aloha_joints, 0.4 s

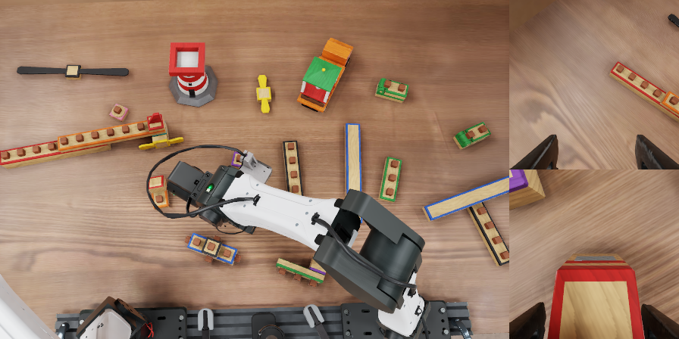R joints 59 116 78 -51 16 89, 234 39 27, 23 -13 -96, -52 -85 0, 60. L joints 46 65 70 -55 1 0, 212 465 268, 45 46 -76, 72 -70 0, 49. Camera 27 25 885, 31 -2 -95, -3 -100 1
[0.795, 1.134, 1.217, -0.953, 0.012, 0.000, 0.52, 1.024, 2.026, 1.357, -0.894, 0.273, 1.553, 0.64]

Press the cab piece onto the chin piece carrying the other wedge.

[0.795, 1.134, 1.217, -0.953, 0.012, 0.000, 0.53, 1.009, 2.029, 1.353, -0.890, 0.272, 1.536, 0.65]
